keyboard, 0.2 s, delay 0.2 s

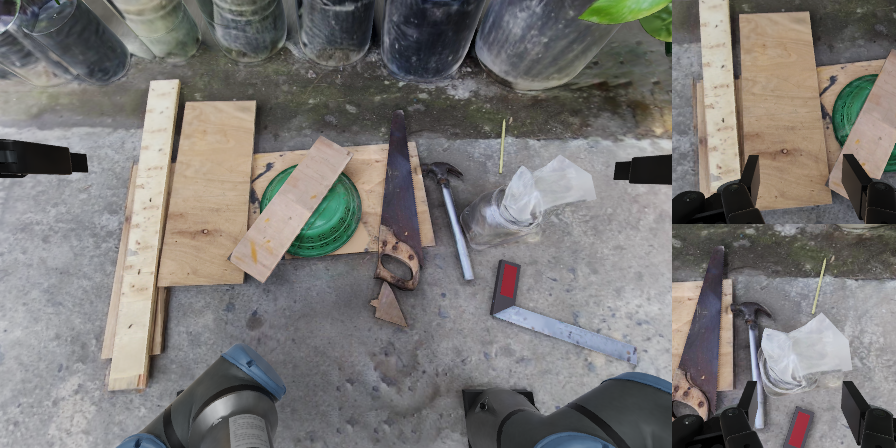R 365 308 165, 1 89 45, 100 -2 1, 59. L -325 291 169, 5 89 45, 100 -3 -4, 57. Camera 704, -1 95 31, 100 1 0

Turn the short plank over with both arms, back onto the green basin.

R> a42 f37 w12 x15 L> d8 f42 w13 k7 e7 l8 x13
